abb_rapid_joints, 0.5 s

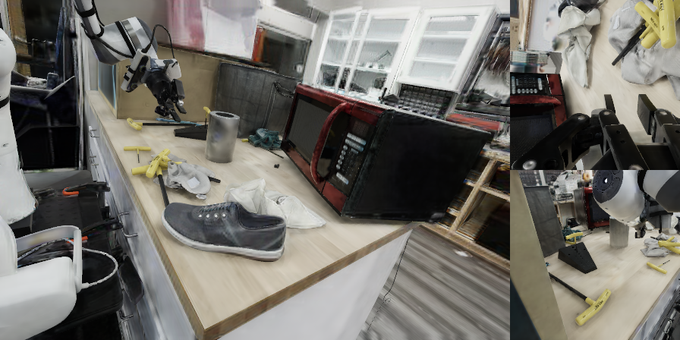R joints 23 8 16 -133 -53 93 43, 421 76 142, 14 -88 -46, -28 41 -87, 29. Camera 129 -654 313, 61 70 -38, 79 -59 19
MoveAbsJ [22.9,8.1,15.9,-132.6,-52.6,93.0,43.1], vmax, fine, tool0;
g_MoveTo 28.7;

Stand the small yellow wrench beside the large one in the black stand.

MoveAbsJ [17.3,-2.1,9.6,-141.0,-40.8,101.3,89.2], vmax, fine, tool0;
g_MoveTo 27.8;
